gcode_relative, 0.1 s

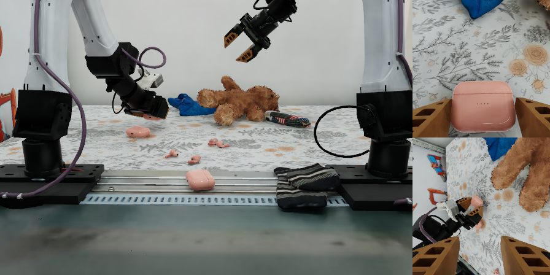R 401 -51 221, 34 69 -64, 0 -68 -74, 39. L 418 179 40, 67 -36 -65, -46 -89 2, 60. Camera -617 -5 263, 96 3 -27, 3 -100 0

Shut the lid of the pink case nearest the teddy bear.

T1 G91 G1 X0.0 Y0.0 Z0.0 A0.0 B0.0 C0.0 S39.3
T2 G91 G1 X6.4 Y-2.1 Z-0.3 A0.0 B0.0 C0.0 S50.4
